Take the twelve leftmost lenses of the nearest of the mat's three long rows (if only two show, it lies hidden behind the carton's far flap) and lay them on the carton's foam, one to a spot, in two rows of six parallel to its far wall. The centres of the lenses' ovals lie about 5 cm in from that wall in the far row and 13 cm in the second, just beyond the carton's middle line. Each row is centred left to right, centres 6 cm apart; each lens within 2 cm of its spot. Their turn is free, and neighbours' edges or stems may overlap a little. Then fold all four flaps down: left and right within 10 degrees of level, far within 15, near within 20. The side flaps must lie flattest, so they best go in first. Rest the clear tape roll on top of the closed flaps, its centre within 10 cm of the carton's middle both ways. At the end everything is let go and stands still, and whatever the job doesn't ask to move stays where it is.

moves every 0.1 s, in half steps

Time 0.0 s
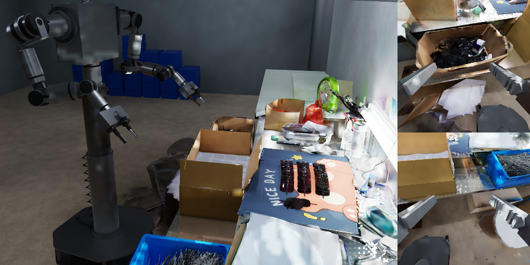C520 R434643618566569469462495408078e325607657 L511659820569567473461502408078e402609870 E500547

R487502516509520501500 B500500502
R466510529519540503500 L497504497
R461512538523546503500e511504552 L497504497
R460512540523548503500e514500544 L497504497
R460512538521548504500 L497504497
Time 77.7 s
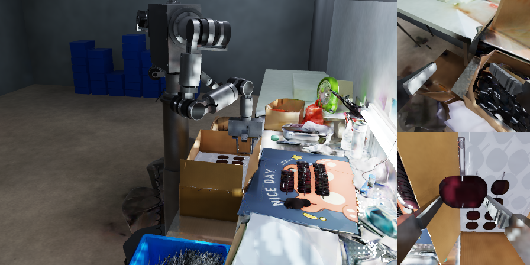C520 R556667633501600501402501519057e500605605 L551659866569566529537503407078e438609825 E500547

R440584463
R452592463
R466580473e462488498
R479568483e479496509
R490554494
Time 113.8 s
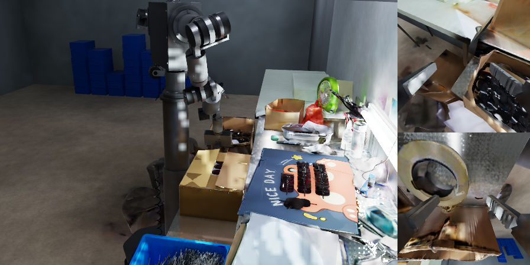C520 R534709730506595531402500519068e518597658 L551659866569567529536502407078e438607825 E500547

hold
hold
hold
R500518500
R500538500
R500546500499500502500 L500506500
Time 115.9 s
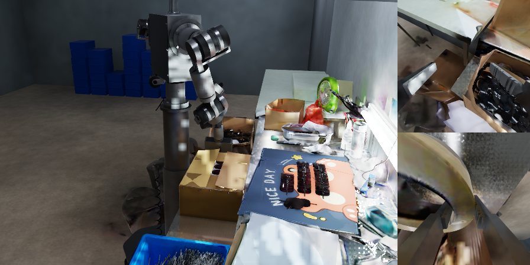C520 R535717727505595531402499519024e529613650 L551660866569567529537502407078e438621828 E500547

R526440474
R517468483
R509494493
hold
hold
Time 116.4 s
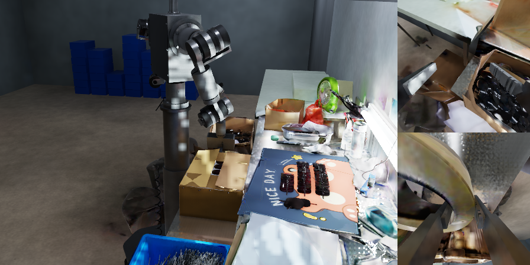C520 R537711725505595531402499519024e534614642 L551660866569567529537502407078e438621828 E500547

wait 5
R504472500
R509442499
R515418495
R517400494
R517394494
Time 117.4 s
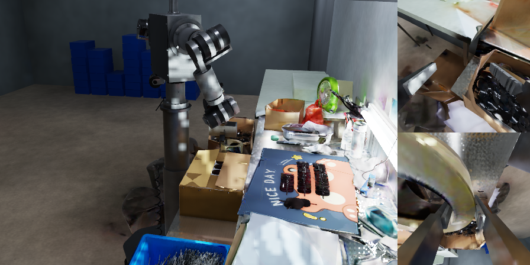C520 R540694724505595531402499519024e540613638 L551660866569567529537502407078e438621828 E500547

R517396490e510500487
R500422452e489512457
R484448416
R473476396
R465498389
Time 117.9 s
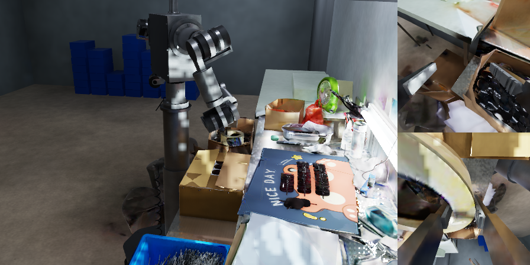C520 R537675707505595532402499518024e538614620 L550659866569567529537502407078e438621828 E500547

R463508384
R463508384e436494386
R462504387e428484384
R461506385
R462506385
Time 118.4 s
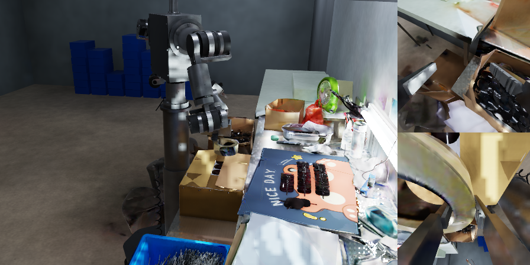C520 R527676676505595532402499519024e524609589 L550659866569567529537502407078e438621828 E500547

R462504385
R463512394e439432402
R461520404499500497490e437430416
R463532442
R475542477
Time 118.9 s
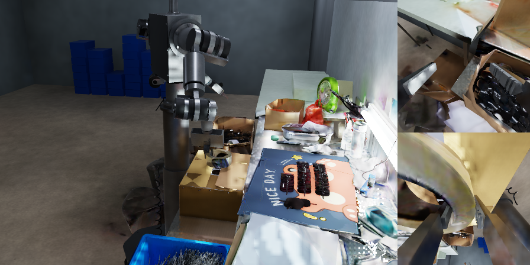C520 R518681654506595531402500519024e513595569 L550659866569567529537502407078e438621828 E500547

R490534494
R498522499
R500510500500500500522e486502503
R500504500500500500522e487500501
R498502499499500502508
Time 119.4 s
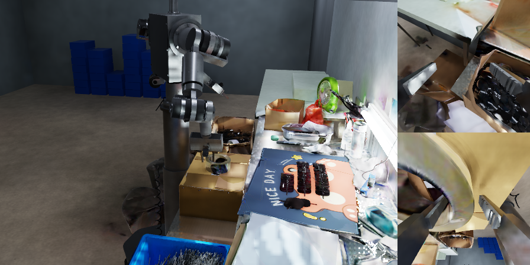C520 R517685654507595531402500519046e511595569 L551659866569567529537502407078e438621828 E500547

hold
hold
hold
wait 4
R500472500
R500444500
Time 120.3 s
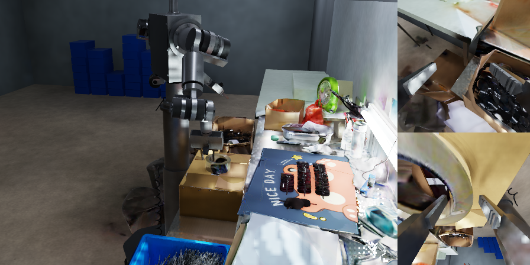C520 R517680654506595531402500519046e508594569 L551659866569567529537502407078e438620828 E500547

R512426496
R524418494503502499500e269464554
R510452496
R505458483498508506500e339460587 L501494498
R509470493e375480585
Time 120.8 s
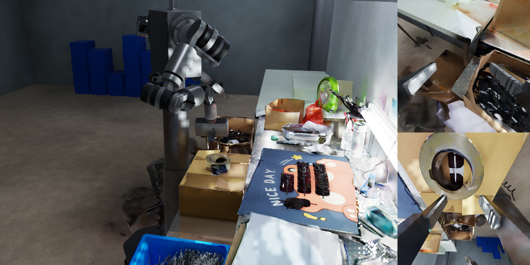C520 R523667653508595531401503516046e483589576 L551659866569567529536503407078e438616827 E500547

R510464497501508503500e401472589
R509472499501504503500 L500510500
R502484501 L500506500
R500496500 L500512500
L498512499
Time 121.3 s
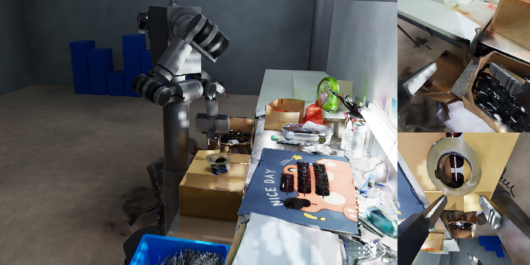C520 R524662652507595531402501520046e470585587 L552658866569566528536503407078e438612826 E500547

L498510499
L500506500
L500504500
hold
hold
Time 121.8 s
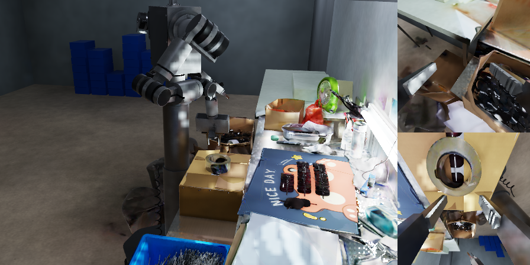C520 R524662652507595532402501521046e469585588 L552659865569566528536503407078e438612826 E500547

hold
hold
hold
hold
hold
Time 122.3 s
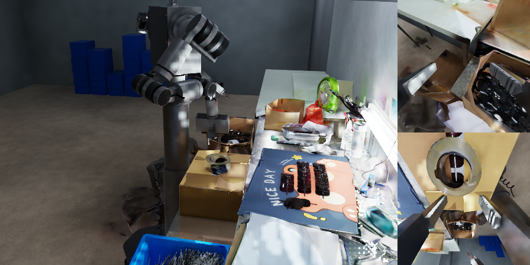C520 R524662652507595531402501521046e469585588 L552659866569566528536503407078e438612826 E500547

hold
hold
hold
hold
hold
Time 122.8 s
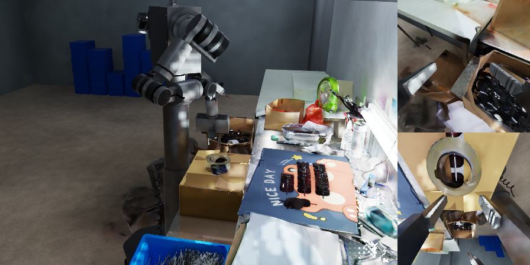C520 R524662652507595531402501521046e469585588 L552659866569566528536503407078e438612826 E500547

done
